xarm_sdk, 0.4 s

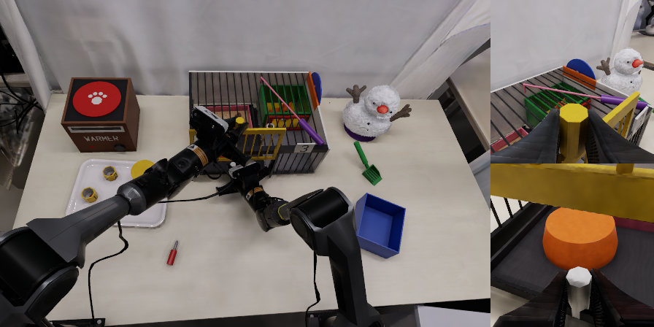R 452 -63 34, 84 39 -38, 42 -91 0, 17. L 431 -60 279, 73 -65 -18, -67 -75 0, 18. Camera 3 3 867, 48 -11 -87, -3 -99 10
right.set_servo_cartesian([451.9, -63.3, 34.4, -179.7, -67.6, 24.9])
right.set_gripper_position(146)
left.set_servo_cartesian([431.2, -60.0, 279.4, 179.5, -79.6, -41.3])
left.set_gripper_position(152)

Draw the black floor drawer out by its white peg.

right.set_servo_cartesian([410.7, -64.0, 34.2, -180.2, -64.6, 25.7])
right.set_gripper_position(24)
left.set_gripper_position(41)
